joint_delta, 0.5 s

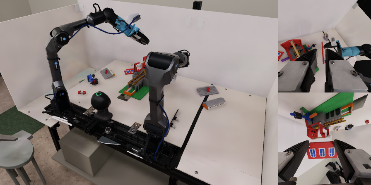R joints -1 83 -54 70 49 82, 358 -108 337, 47 72 -51, -84 54 -2, 78. L joints -31 96 -101 -29 53 5, 376 -31 458, 44 -68 -59, -56 -72 42, 23. Camera -543 -509 840, 71 40 -57, 49 -87 0

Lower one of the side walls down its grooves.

R525482490560455481459 L500500500500500500499
